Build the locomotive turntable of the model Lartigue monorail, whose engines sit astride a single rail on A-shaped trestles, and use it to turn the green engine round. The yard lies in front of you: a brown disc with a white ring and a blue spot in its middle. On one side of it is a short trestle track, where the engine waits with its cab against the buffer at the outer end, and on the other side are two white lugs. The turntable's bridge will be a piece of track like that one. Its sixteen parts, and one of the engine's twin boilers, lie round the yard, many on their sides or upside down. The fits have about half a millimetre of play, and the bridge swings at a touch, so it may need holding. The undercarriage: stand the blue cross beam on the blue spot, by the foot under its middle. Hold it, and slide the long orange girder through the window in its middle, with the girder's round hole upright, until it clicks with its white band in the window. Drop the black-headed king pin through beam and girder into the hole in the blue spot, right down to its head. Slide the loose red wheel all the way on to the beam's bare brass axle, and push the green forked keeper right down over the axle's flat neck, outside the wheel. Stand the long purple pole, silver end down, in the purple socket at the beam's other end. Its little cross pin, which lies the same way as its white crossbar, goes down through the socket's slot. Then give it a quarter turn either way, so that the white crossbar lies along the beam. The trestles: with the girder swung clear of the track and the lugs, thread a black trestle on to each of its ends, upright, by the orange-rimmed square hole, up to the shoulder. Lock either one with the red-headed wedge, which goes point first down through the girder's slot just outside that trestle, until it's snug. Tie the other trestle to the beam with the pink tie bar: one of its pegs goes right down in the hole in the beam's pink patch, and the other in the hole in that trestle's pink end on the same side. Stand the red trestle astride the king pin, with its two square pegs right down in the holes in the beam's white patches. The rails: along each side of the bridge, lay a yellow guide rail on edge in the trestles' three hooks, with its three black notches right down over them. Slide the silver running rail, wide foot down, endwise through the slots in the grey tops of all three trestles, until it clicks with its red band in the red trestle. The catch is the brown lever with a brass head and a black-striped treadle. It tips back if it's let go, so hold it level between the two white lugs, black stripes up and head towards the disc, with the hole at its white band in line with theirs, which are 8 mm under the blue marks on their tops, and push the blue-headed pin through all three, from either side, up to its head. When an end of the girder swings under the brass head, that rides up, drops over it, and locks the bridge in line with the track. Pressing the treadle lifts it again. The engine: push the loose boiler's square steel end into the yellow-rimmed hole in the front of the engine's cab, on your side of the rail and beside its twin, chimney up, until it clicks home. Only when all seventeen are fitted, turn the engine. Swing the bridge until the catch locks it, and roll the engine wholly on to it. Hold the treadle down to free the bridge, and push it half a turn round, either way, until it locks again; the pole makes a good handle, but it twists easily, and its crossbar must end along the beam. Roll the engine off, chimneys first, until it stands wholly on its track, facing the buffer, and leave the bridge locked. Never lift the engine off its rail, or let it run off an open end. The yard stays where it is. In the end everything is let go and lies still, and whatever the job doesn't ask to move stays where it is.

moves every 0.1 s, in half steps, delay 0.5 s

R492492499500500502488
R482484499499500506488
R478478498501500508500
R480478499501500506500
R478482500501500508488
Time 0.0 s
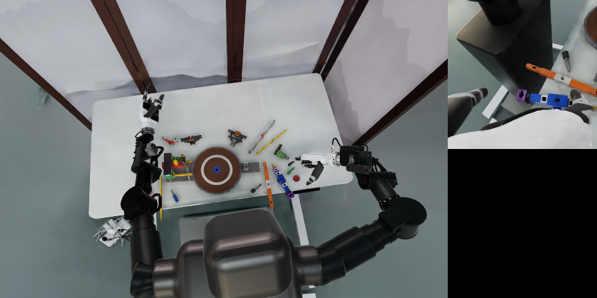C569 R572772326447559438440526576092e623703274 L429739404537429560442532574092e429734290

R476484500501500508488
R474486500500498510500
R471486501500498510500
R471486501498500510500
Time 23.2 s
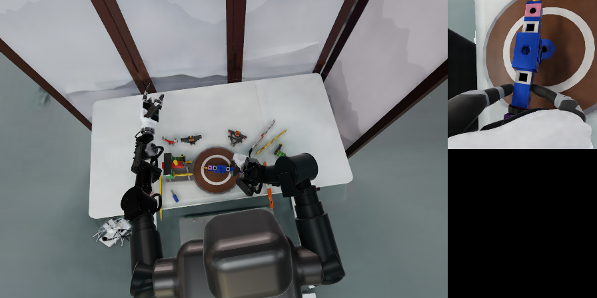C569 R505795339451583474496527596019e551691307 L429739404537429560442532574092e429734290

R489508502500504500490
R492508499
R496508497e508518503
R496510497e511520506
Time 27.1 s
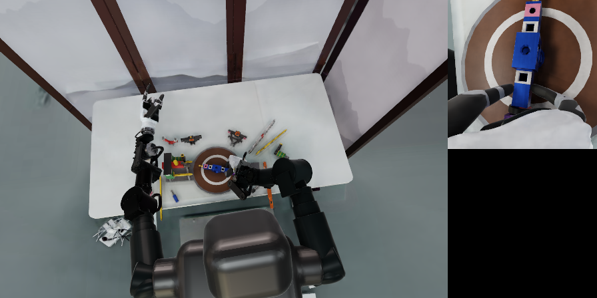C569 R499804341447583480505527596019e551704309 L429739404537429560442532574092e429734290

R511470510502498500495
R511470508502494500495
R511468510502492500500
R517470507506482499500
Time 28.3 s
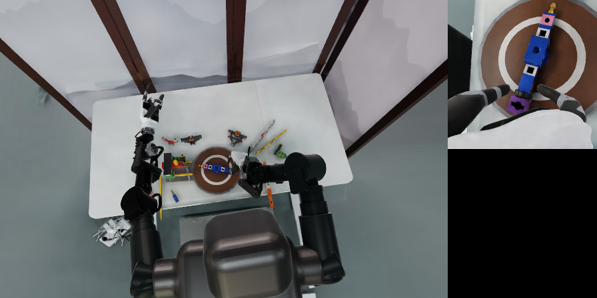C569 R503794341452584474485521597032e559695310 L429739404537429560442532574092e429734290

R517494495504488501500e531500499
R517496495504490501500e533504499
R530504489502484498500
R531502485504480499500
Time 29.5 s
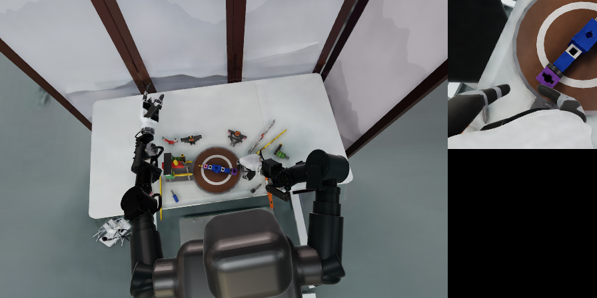C569 R517794333466587465445511583032e574692309 L429739404537429560442532574092e429734290

R526502488504484501500
R524502488504484501500
R526504488504484499500
R527504486504482499500e534506491
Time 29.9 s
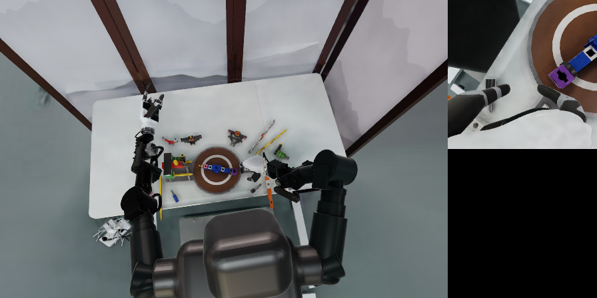C569 R521794331471589465435508575032e579692308 L429739404537429560442532574092e429734290

R524502488504484501500e538508488
R532506491504488501500
R530506489504484499500
R528504490504482499500
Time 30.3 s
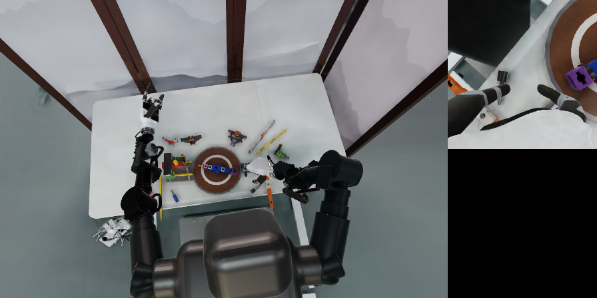C569 R526794327475590464425506566032e583692307 L429739404537429560442532574092e429734290

R524502492506486501500e530508489
R526504492506486501500e535510485
R532508489504484499500
R530508489504482499500
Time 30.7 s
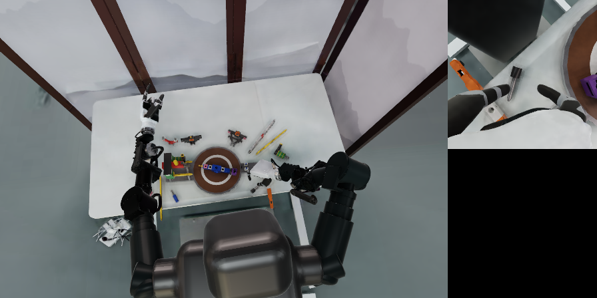C569 R531795324480591464417504555032e588693305 L429739404537429560442532574092e429734290

R522504491504486499500
R524506490504486499500e529510486
R524506490506480501500e535514483
R532510489504482499500
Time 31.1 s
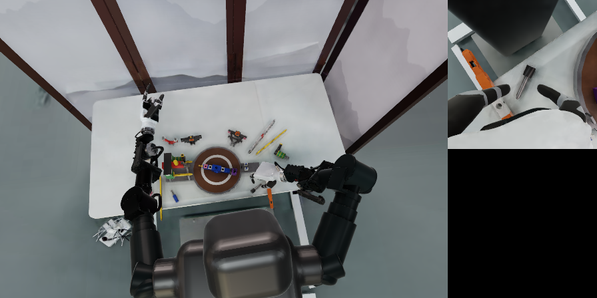C569 R535796321485592465410502543032e592694304 L429739404537429560442532574092e429734290

R521506493502488498500
R517506495504488499500
R519508493506484499500e524516488
R520510491504484501500e529518484
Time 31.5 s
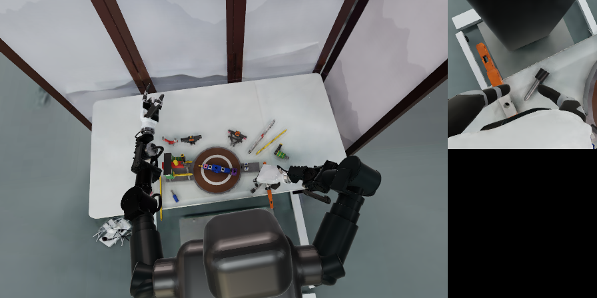C569 R539797318490594467404500529032e595695302 L429739404537429560442532574092e429734290

R526512490502488498500
R515506494502494498500
R509506497502492500500
R511508498502488500500e513516492
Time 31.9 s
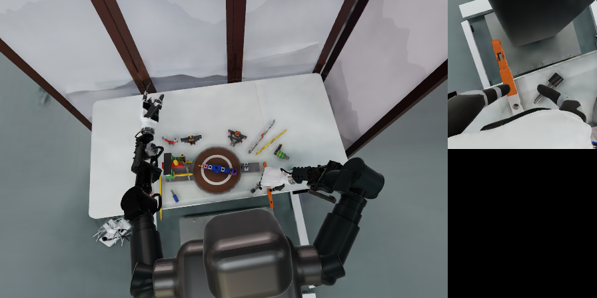C569 R543798316494595469401500517032e598696301 L429739404537429560442532574092e429734290

R511512496502486498500e516520490
R517514495502490498500
R513510494502492498500
R507506497502492498500
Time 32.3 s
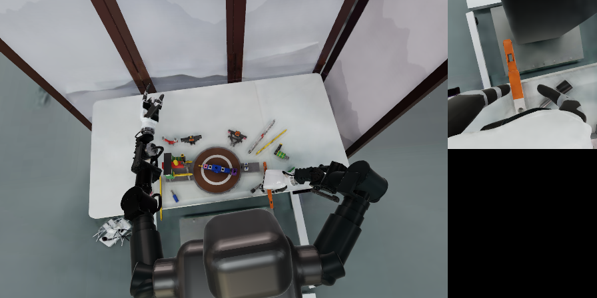C569 R546800315497596471400499508032e601699299 L429739404537429560442532574092e429734290

R504508499
R502508498502496500500e511516492
R503510496e514518490
R511512496498500498500
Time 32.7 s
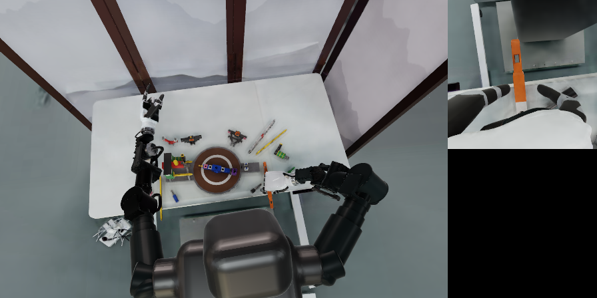C569 R547801314500596473400499498032e603702298 L429739404537429560442532574092e429734290

R506510499
R502508500500496500500
R502508498
R500508498502496500500e509514493
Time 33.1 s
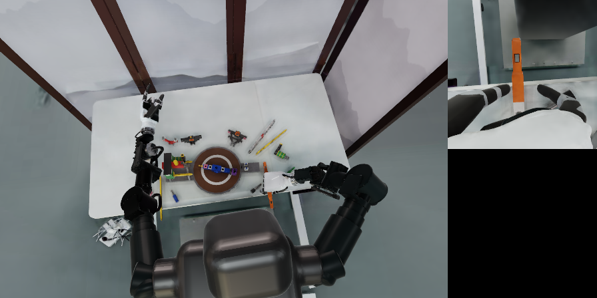C569 R547802313501597475400499494032e603703298 L429739404537429560442532574092e429734290

R500508498e510516491
R509512495
R506510499500498498500
R504504501
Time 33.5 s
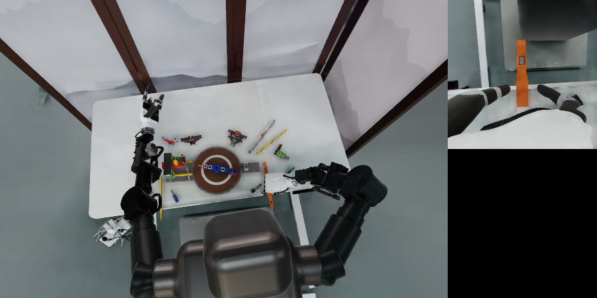C569 R548804313502597474400500492032e604705298 L429739404537429560442532574092e429734290

hold
hold
hold
R500508498
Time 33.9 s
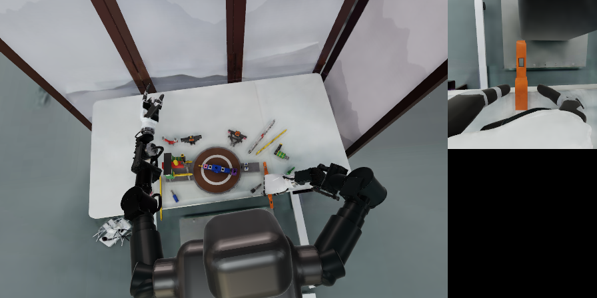C569 R548806312502597475400499490032e605707297 L429739404537429560442532574092e429734290

R500512498
R500510498
R502510498
R502512500
R502510498e507514493
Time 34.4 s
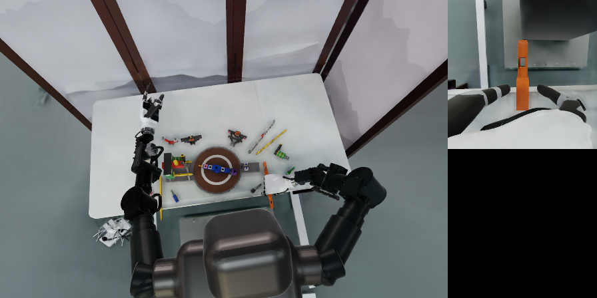C569 R549806312502597476401500489032e605708297 L429739404537429560442532574092e429734290

R500510498e510514491
R507512495
R507508497
R502504502498502500491
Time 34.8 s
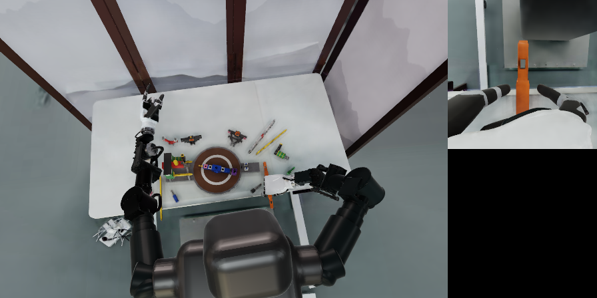C569 R549808312502597476401500489032e604709297 L429739404537429560442532574092e429734290

R499504504500502500491
R498504502500500500489
R498504500500500500492
R498502500500500500485
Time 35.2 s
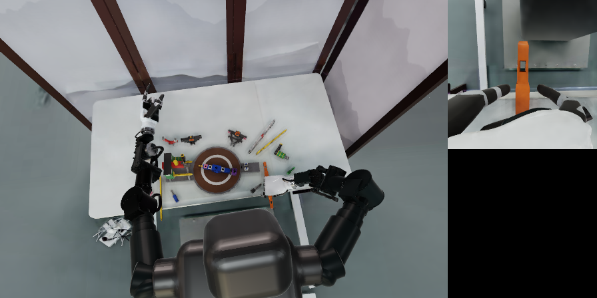C569 R549810312502597476401500489032e605712296 L429739404537429560442532574092e429734290

R498500500500500500488
R498500500500500500489
R500500502500500500489
R500500502500500500489
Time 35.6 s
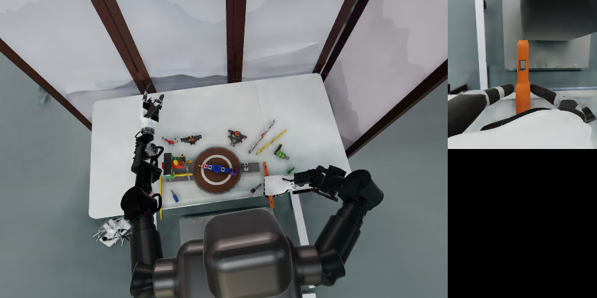C569 R549811312502597475401500489016e605712296 L429739404537429560442532574092e429734290

R500496500
R500492500
R500486502e514496490
R501480504e516492488
R509490497
R506496499
R504498503
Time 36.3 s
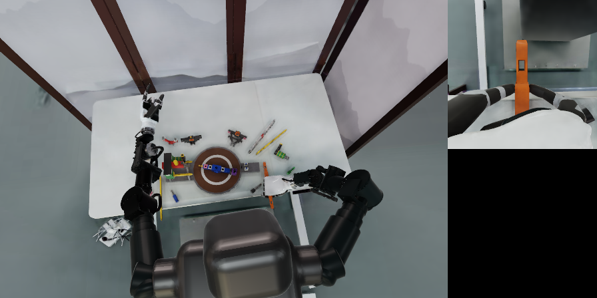C569 R549811311502597475401500489015e605712296 L429739404537429560442532574092e429734290

R502498502
R502498502
R502498502
hold
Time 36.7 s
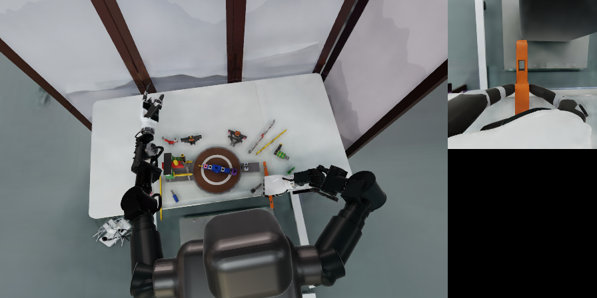C569 R548808312502597475401500489015e607711295 L429739404537429560442532574092e429734290

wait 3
R498488500 L500500498499504508488
R494476497500502500490 L502502498497508516488
R492472499500504500490 L498500498497510518500
R493476503 L498498500498508514500
R488478502502504502490 L498498500498506510489
R480480499 L500500498499504508488
R476480496502504500490 L500500498498504510500
R476480496502506500490 L500502498498504510500
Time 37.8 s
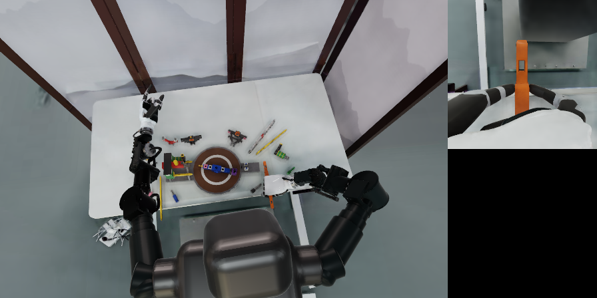C569 R548805311503597475401500490015e607709294 L430740404544433559443529576081e428733290

R478478496 L500502498499506508500
R478480496500504502490 L500500498499506508500
R476480498 L502498498498504510500e488494498
R484486497 L502498498499504506500e487496496
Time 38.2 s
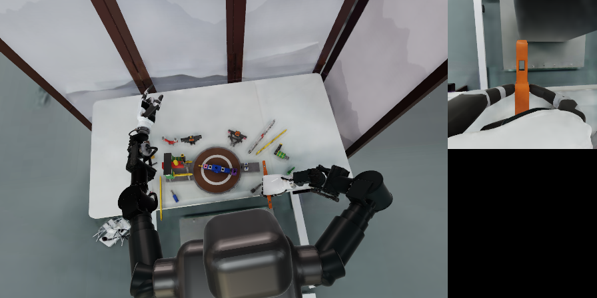C569 R545801310502597475400500492015e608706294 L430740404552437558444526578070e427732290

R482490497500502500490 L496500497499502506488
R476490496500504500490 L500502498499504508488
R471488493 L503500496499506508500
R469490491500502502490 L502502498497504508500
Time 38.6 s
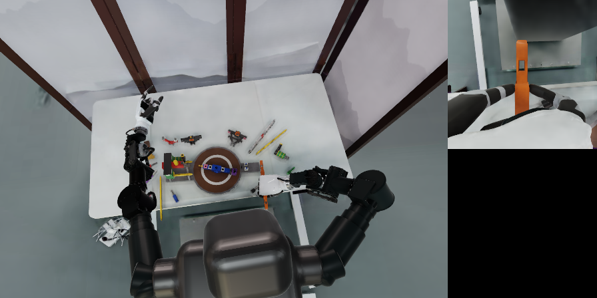C569 R541797309501597475400499495014e609704294 L430741403558442557445523580070e427731291

R469490491500504502490 L502500498499504508500
R469490491 L501500496498504510500
R471490491500502500490 L502500498498504510500
R475492492 L498502498499504506500e502498502
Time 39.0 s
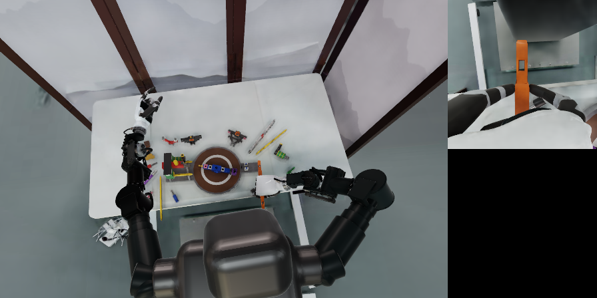C569 R537795308500597475400500496014e608703294 L431741402563445555447522582058e426730290

R473494492500502502490 L500502498499504506488
R471496491 L507502497499504508488
R469496489 L505502497499504508500
R469496489500502500490 L499504496499506508500
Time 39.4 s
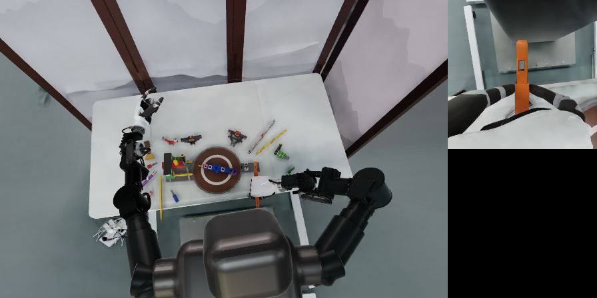C569 R532793306500597475400499499014e607703295 L431742402568450554448519583058e424729290

R467496489 L501504496496506510500
R468496487500502502490 L506500499499504508500e490496496
R467496489 L503500496499504508500
R475498490 L500502498499504508500
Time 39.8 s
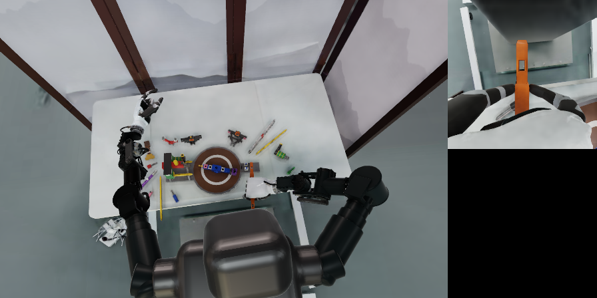C569 R527792305499597475400499500014e605703297 L432742401572454552449517584046e424728290

R476500488500502500490 L503502496499504508491
R471502489 L505502497499504508491e490496496
R468502485498502502490 L503504494499506508500
R468504485 L499506496499504508500
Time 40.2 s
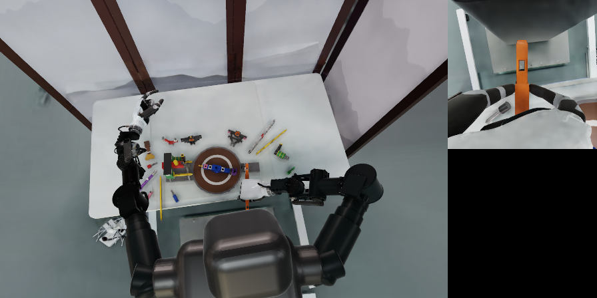C569 R521791303498597476400499502014e602704299 L432743401576459550452516586046e424727291

R470504485 L505502497499504508500e492496499
R470504485498502500490 L505502497499504508500e488494496
R470504485 L501500496499504508500
R474502486500502502490 L503498496499504508500
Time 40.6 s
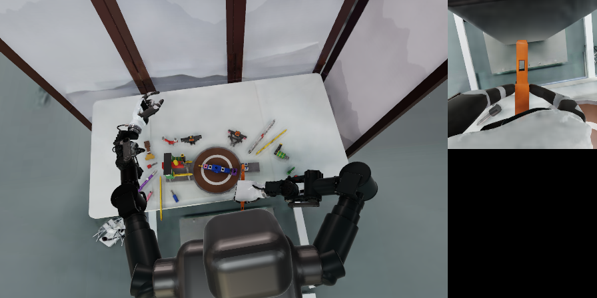C569 R516791302498597476400498504014e599706301 L433744400580464548454514588036e423726291

R474504488 L503500496499504508500
R472506485 L503502496499504508500
R470508487498502500490 L503502494499506508500
R469508489 L505502495499506508500
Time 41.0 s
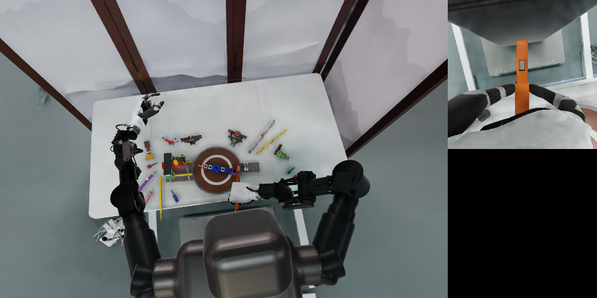C569 R510791300497597476400499506014e595708303 L434745399583469546455512589036e422726291

R470508487498502500490 L503502496499504508500
R470508487498504502490 L503502496499504508500
R470508487 L503502496498504510500
R476508488 L505502497499504508500
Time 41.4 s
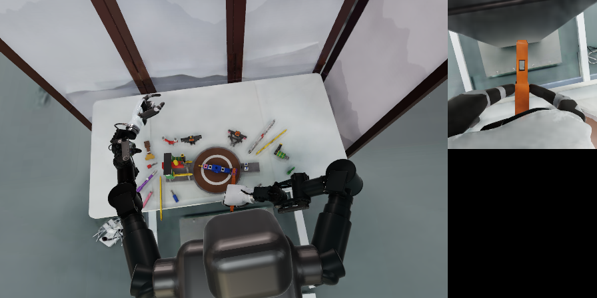C569 R505792298496597476400498507014e591710305 L434746398586475544458511590036e421725290

R475508490500502500490 L503500496499504506500
R473512492 L503502494499506508500
R469512489498502500490 L503502494498506510500
R469512489498504500490 L503502496499504508500
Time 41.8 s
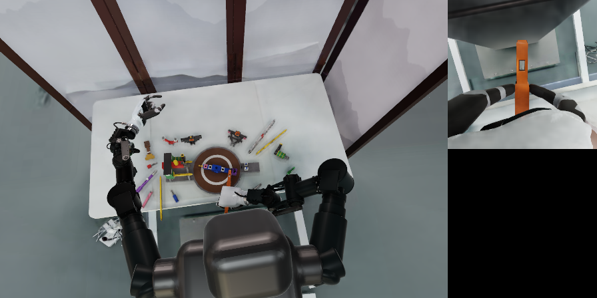C569 R499793297496597476400498509014e586713306 L435747397589480541460510591036e420724290

R469512489e478530498 L503502496499504508500
R472514487498502502490e480532497 L505502495498504510500
R474516488498504502490 L505502495499506508500
R477510490 L501500496499504506500e502498502
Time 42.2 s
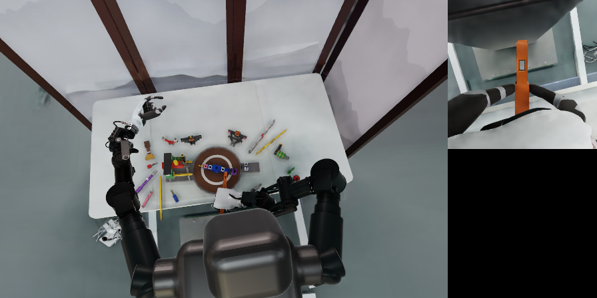C569 R495795295495597476401498511014e581716307 L436748396592486538463509593036e419723290

R477512492498502500490 L505502497499504508500
R474516498500504500490 L507504493498506510500
R472518497500506502490 L505504493498506512500
R472518496e484534489 L505504493498506512500
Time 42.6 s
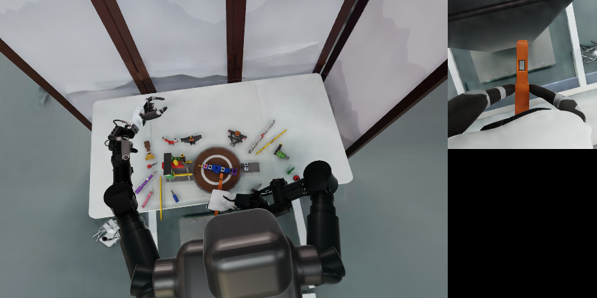C569 R489797294495597476401498513014e577721307 L437749395593492535466508594036e418721290

R472518496498504500490 L503504492498506512500
R481518493 L503502494498506510500
R487510506498504502490 L507504493498508514500
R493508519 L512510488497512520500
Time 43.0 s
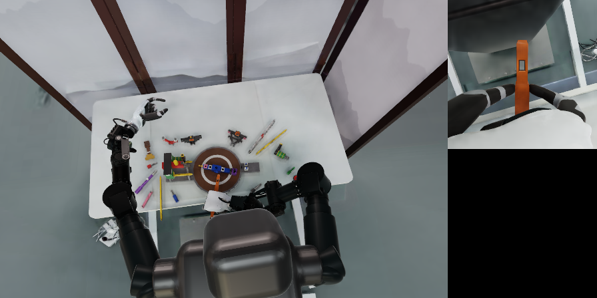C569 R485800294494597477401498515014e572724307 L438750393595498531469507595036e417721290

R496508524500504500490 L512510486497512520500
R498504514e508516491 L512508486497512520500
Re510518491 L513510484496512522500
R503506494 L512508486497512520500
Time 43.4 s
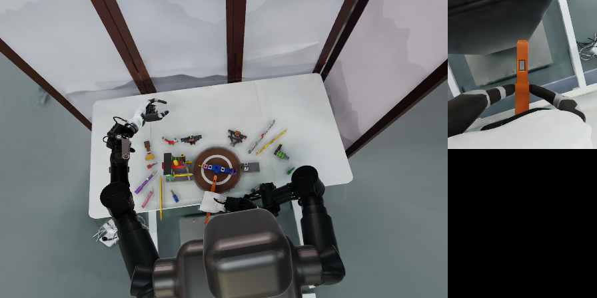C569 R481803294493597476402498518014e569729305 L439751392596507527473506596036e416719289

L510508485497512520500
L513510484496512522500
L512508486497510520500
L512508486497512518500
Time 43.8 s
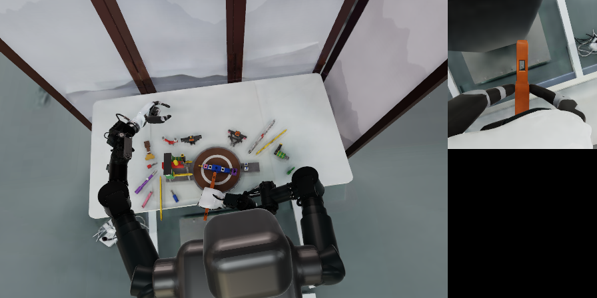C569 R480803298493597477402497519014e569730305 L442755388596522518481505598036e415716289

L515512484497512520500
Re509514493 L517510484497512520500
Re510514491 L515510482497512520500
R503506496 L515510482497512520500
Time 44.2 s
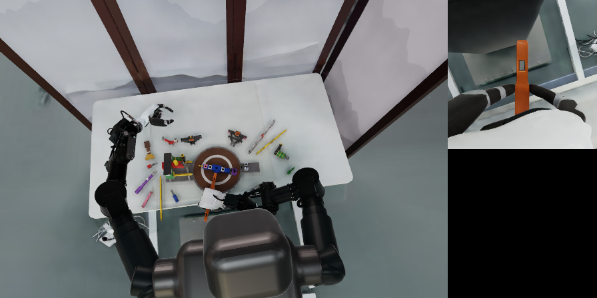C569 R480804297493597476402497520014e570731304 L444758385593537508488506599036e414712289

L515512482497512520500
L510504491500508512500
L510506491498506512500
L512512486497510518500
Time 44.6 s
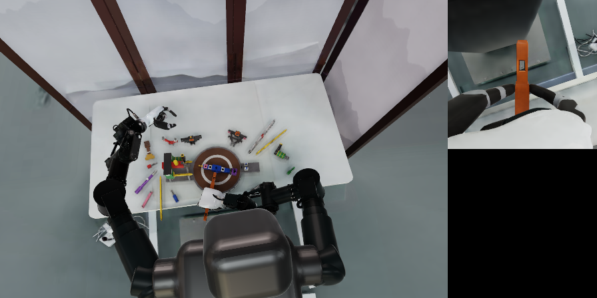C569 R480804298492597477402497520014e571732304 L447761381587550499496508600036e414709290

L517512483497512520500
L514506490498508512500
Re507512493 L514506490498508512500
Re510514491 L515514484497510516500
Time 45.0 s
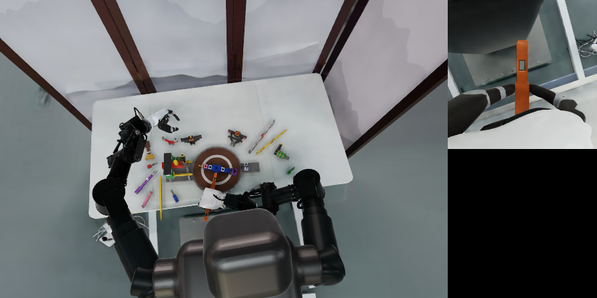C569 R480804297493597476402497520014e571733303 L449763378580560492502510599036e414707290

R505504497 L519514481497512518500
L514510488498508514500
L516508488498508514500
L515512484497510516500
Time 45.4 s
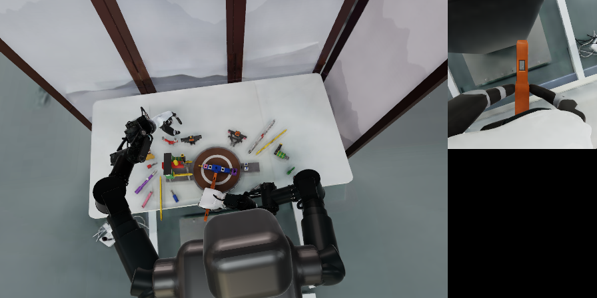C569 R480804298493597477402497520014e571733303 L452766375572568486507513599036e415705290

L519512483497512516500
L514510486498510514500
L517512484498510514500
L517514483497510516500
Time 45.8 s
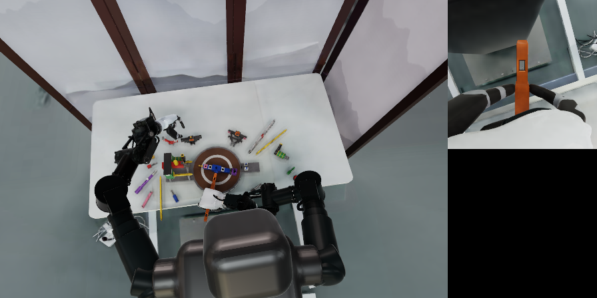C569 R480804297493597476402498520014e572735302 L454769372562576480512516598036e416703291

L519514483497510516500
Re507510493 L517512484497508516500
Re507512493 L517514484497508516500
R503504496 L519514483498510514500
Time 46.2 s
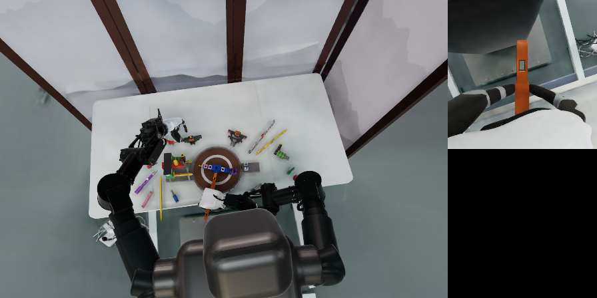C569 R480804297493597476402497520014e572735302 L457772369552581475517520597036e418702292

L519516483498510514500
L519516483497510516500
L514508490498508510500
L514508488499506508500
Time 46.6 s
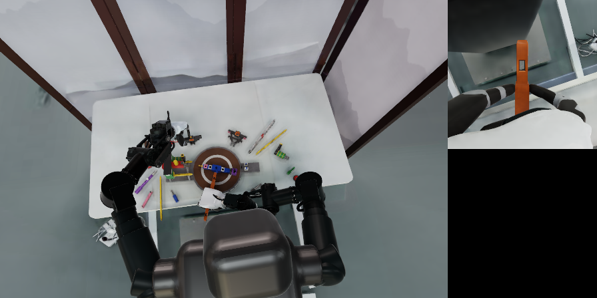C569 R480804298493597477402497520014e572736302 L459775365541586470520524595036e421701294

L513514484498506510500
L519516481498508510500
L517516483498506510500
L517516483498506510500
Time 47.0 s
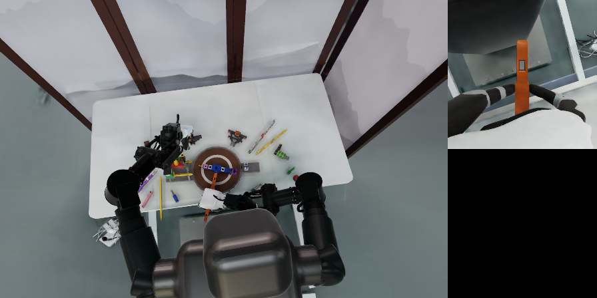C569 R480804297493597476402497520014e573736301 L462778362530589466523528593036e424700295

Re505510493 L512510488499504506500
Re505510493 L512512488e515488505
L512516486e513486504
L521512485
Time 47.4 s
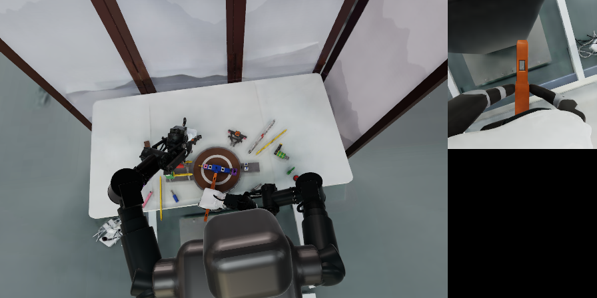C569 R480804297493597476402497520014e573737301 L465781358522590464525531592036e426700296

R497498504 L519514483
R498498502 L515518480
L514522478
L513522480e517494505
